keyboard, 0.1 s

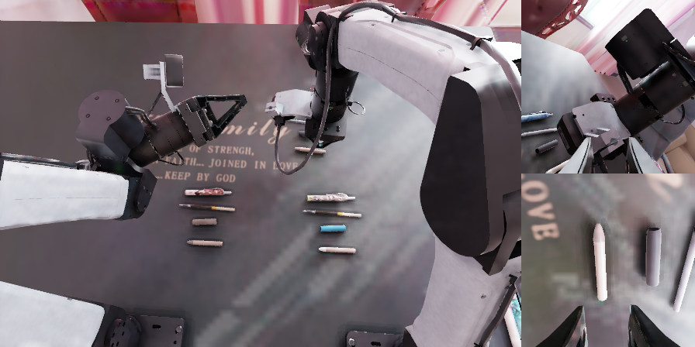R 100 503 308, 1 100 -1, 16 1 99, 29. L -53 381 302, 87 0 50, 33 -75 -57, 23. Camera 557, -3 91 42, 100 3 0

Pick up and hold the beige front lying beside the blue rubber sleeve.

R> a2 f6 s1 L> x1
